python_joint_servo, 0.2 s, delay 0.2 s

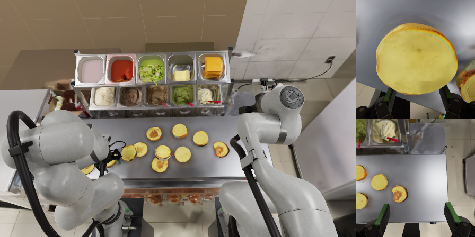R joints -3 -62 -7 -160 -4 125 -5, 349 -359 395, 46 -2 -89, 2 -100 3, 85. L joints 36 -1 -25 -171 -16 158 -9, 250 348 16, -18 -13 -98, 61 -79 0, 70. Camera -184 -38 1189, 54 1 -84, -1 -100 -2
right.servo_j([-0.046, -1.086, -0.114, -2.790, -0.067, 2.188, -0.091])
right.gripper.move(0.085)
left.servo_j([0.627, -0.018, -0.439, -2.989, -0.286, 2.755, -0.162])
left.gripper.move(0.070)

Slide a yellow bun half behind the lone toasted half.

left.servo_j([0.655, 0.098, -0.361, -2.842, -0.064, 2.798, -0.320])
